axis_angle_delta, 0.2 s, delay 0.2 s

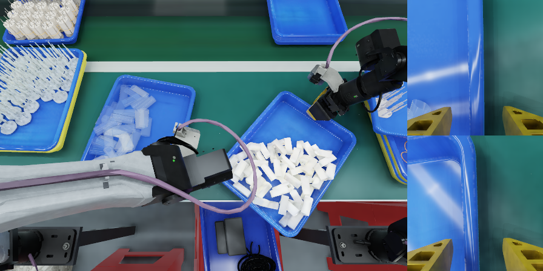R 350 -313 34, 12 40 -91, 73 -65 -20, 42. L 188 71 36, 42 11 -90, -21 -95 -22, 42. Camera 57 1 565, 36 0 -93, 0 -100 0

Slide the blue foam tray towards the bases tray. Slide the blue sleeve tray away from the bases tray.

right position: -0.7 0.4 -0.4; rotation: 0.53 0.82 0.20 2.0; gripper: 4.2
left position: 0.0 0.4 -0.4; rotation: 0.78 0.63 0.00 0.2; gripper: 4.2
